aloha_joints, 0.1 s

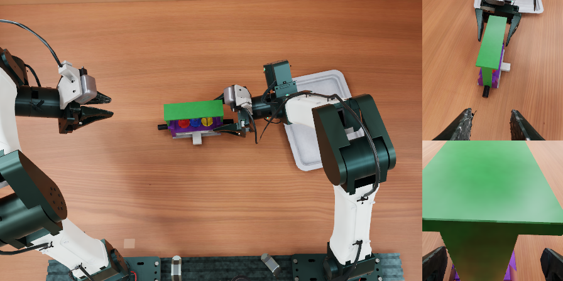R joints 16 127 68 1 -67 -57, 373 13 51, -4 94 -33, 100 5 3, 70. L joints 23 107 92 -92 53 110, 327 244 217, 16 -80 -57, -98 -21 2, 27. Camera 17 19 892, 33 1 -95, -2 -100 -2
[0.401, 1.871, 1.609, -1.610, 0.933, 1.920, 0.31, 0.277, 2.219, 1.182, 0.018, -1.170, -1.002, 0.80]

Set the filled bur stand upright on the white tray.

[0.407, 1.885, 1.634, -1.620, 0.919, 1.939, 0.31, 0.280, 2.239, 1.170, 0.010, -1.163, -1.002, 0.81]
